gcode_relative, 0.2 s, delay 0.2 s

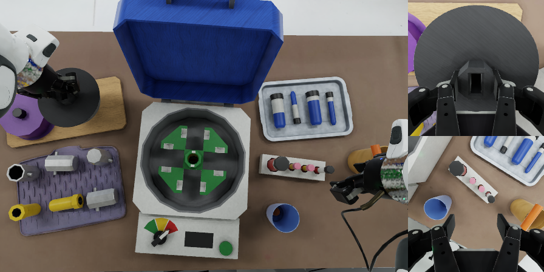R 445 -318 271, 0 1 -100, 56 -83 0, 67. L 661 365 172, -2 -2 -100, 19 -98 2, 45. Camera 444 9 851, 16 -2 -99, 0 -100 2

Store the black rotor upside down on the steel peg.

T1 G91 G1 X0.0 Y0.0 Z0.0 A0.0 B0.0 C0.0 S66.8
T2 G91 G1 X-0.1 Y-0.1 Z-5.1 A0.0 B0.0 C0.0 S5.2
